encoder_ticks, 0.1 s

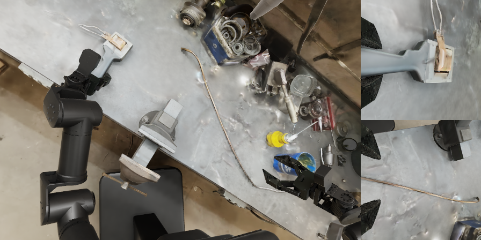R joints 101 -39 -101 -155 -74 39 28, 230 -346 209, 46 34 -82, 59 -81 0, 69. L joints -31 20 -10 -87 -13 63 -47, 616 256 21, 56 -32 -77, -50 -87 0, 44. Camera 311 219 905, 12 -31 -94, -4 -95 30
3200,1608,902,287,1210,2493,2370,69,1700,2281,1931,1053,1905,2764,1515,44

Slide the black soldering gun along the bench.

3200,1608,902,287,1210,2493,2370,70,1642,2236,1913,1125,1904,2733,1538,0
